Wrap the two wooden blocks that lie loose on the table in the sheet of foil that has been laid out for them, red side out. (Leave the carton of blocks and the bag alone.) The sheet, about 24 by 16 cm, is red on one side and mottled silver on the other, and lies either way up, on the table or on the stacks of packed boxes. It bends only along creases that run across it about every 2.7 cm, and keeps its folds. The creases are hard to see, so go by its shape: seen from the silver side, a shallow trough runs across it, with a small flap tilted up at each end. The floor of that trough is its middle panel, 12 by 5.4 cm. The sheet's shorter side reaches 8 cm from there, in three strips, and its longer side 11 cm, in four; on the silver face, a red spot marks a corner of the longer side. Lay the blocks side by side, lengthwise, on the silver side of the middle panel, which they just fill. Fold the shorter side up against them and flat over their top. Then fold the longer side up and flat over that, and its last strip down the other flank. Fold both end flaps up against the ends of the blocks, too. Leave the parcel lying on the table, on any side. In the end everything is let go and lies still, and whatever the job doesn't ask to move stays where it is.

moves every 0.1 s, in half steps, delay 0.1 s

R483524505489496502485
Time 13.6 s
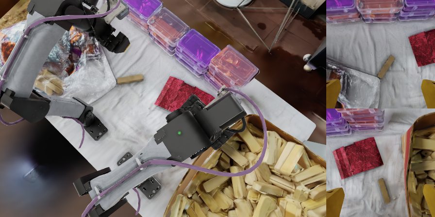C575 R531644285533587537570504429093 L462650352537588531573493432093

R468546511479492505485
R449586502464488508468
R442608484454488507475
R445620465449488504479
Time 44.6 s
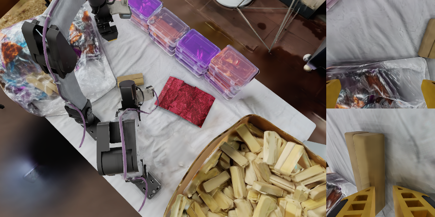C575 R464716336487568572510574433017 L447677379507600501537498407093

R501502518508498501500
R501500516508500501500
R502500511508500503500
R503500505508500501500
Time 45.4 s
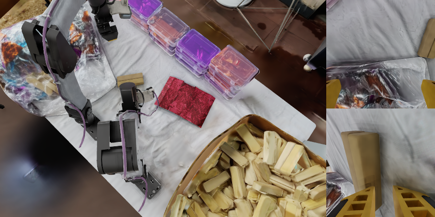C575 R464717335486566574510575435017 L447677379507600501537498407093

R509496485
R509496485
R509496485
R509496485
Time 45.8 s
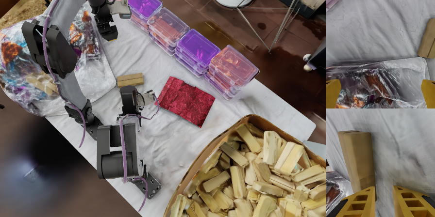C575 R464717331486566574510575434017 L447677379507600501537498407093

R509496483
R507496481
R508494477
R508490475506498503500
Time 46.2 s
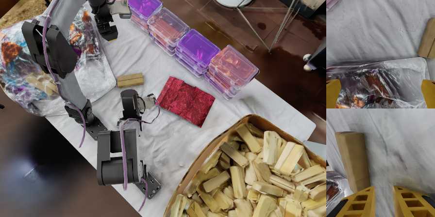C575 R465717327487566574510575434017 L447677379507600501537498407093

R507490485
R504490499506496501500
R501492508506496501500
R500490510506496501500
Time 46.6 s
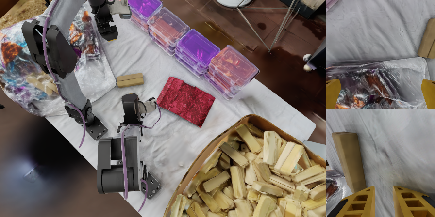C575 R466717324487566574509575434017 L447677379507600501537498407093

R500490510506496499500
R500490510506496499500
R500492510506496499500
R500492510
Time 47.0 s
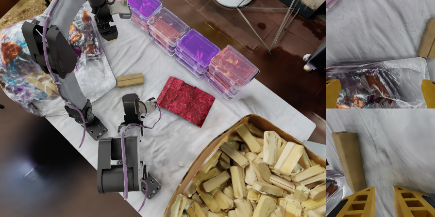C575 R466717324486566574509575434017 L447677379507600501537498407093

R500492510
R499494508
R499496506
R499498504
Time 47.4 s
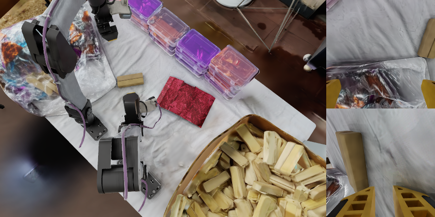C575 R466716324485565575510576436017 L447677379507600501537498407093

hold
hold
hold
R514480488498508500500
R528458476498516502500
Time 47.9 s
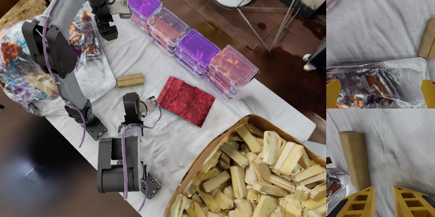C575 R466715325485564575510577437017 L447677379507600501537498407093

R566440454500536502508
R598440435499556504508
R626472413491570507510 L510514477500502500500
R638506401483576507506 L520528455500504502500
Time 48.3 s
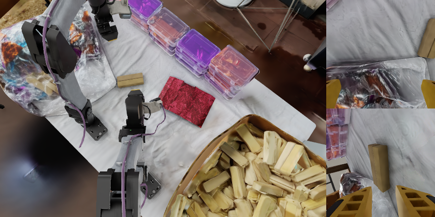C575 R475701321495556583500583444026 L447677379507600501537498407093

R645528398480578509508 L531552420497508504493
R640534400482578511505 L549564403499510504493
R635540407486576512508 L553576399504510503492
R627542416490572511505 L550582405506508503500
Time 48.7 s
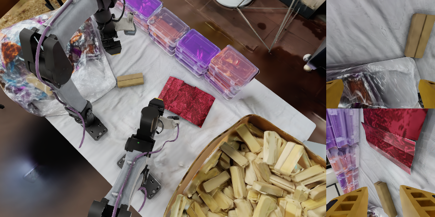C575 R499700309525558578475581448035 L451685365505600496531494405086

R609550429492560509506 L548586417508506503494
R594552445497548508500 L547588427508506503500
R568544467500530502500 L540584444508502501495
R551534484504516499500 L533580457508500499500
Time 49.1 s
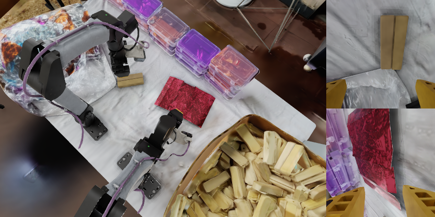C575 R518710297545565561454576454042 L459701346502600493523493403078

R529510499509504495500 L524566478511496498500
R515494507509500493500 L518556491511496498500
R503488509507496495500 L512534502509496497500
R499494504 L507520505506496499500
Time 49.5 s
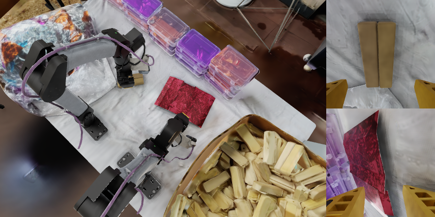C575 R522711297548562562454578457042 L461709342503600496523495403077

L503512505
L500512500
L497512495
L497512495
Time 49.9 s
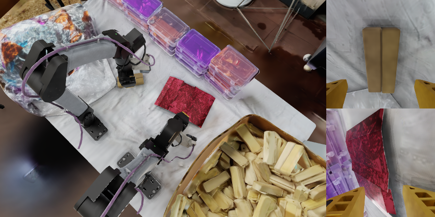C575 R522711297547562563454578457042 L462709343504600497524496403077

L495512495
L495508495
L496506497
L498506498
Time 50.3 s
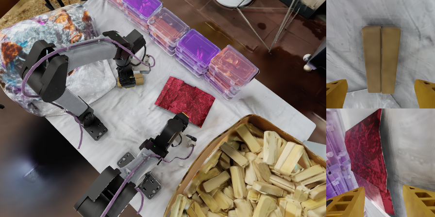C575 R522711297547562563454578457042 L462710343503600498525497403077

L498504498
L498504498
hold
hold
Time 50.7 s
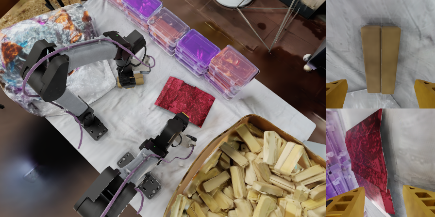C575 R522711297547562563454578457042 L462711342503600498525497403077

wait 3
R508504499507510505500
R517508497514518511500
R516512501514518511500
R513512508513514508500
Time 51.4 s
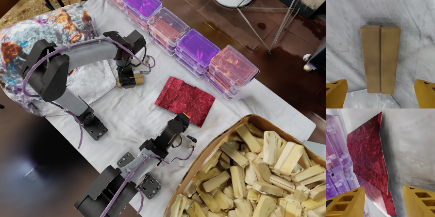C575 R523712296549561562452578461042 L462711342503600498525497403077

R511504518514510502500
R513498522516508499500
R514496527515508496500
R514496529512506498500
